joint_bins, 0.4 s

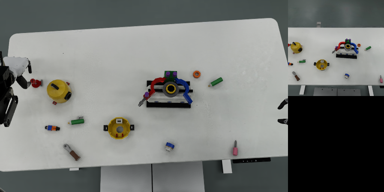R joints 65 -97 -5 103 -57 9 15, 332 -374 220, 12 80 -59, 98 -18 -5, 31, tips -42 124 188, -44 174 205, -49 122 151, -69 128 142, -89 134 133. L joints -77 42 28 -45 62 -13 -1, 513 449 72, 1 -18 -98, 100 7 0, 35, tips 37 94 198, 41 163 211, 44 111 155, 65 115 148, 87 119 142. Camera 158 27 959, 30 0 -95, 0 -100 0

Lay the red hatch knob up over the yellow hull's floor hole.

128 128 128 128 128 128 128 97 128 128 128 128 128 128 128 128 128 128 128 128 128 128 128 129 127 127 130 126 128 130 100 128 128 128 128 128 128 128 128 128 128 128 128 128 128 128
